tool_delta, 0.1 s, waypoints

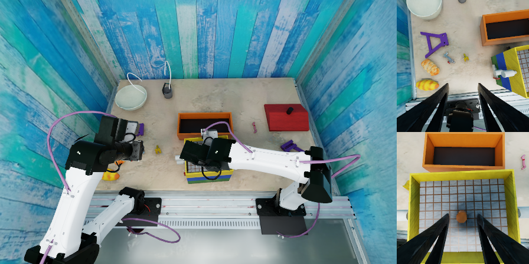R 25 682 288, -3 86 51, 100 2 4, 45. L -249 615 284, 6 88 47, 99 0 -11, 51. Camera 852, -2 87 49, 100 2 0

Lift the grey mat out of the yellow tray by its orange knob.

R498498509502499497499 L500500500500500500499
